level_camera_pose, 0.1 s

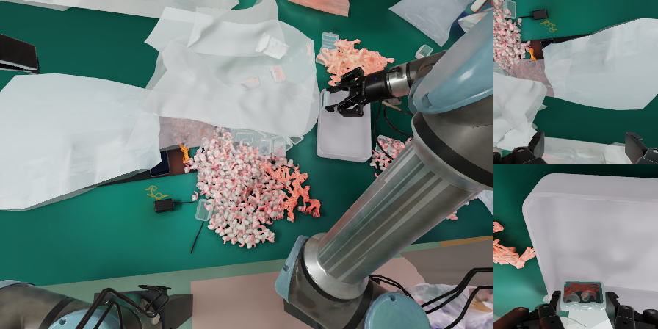R 267 733 488, -69 71 16, -12 10 -99, 54. L -316 339 267, -4 88 48, -100 -1 -6, 88. Camera 771, 3 93 36, 100 -4 0
R567683372431571516488510401054 L421585317496588548400499494088

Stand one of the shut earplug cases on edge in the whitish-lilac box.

R567683372431571516488510401019
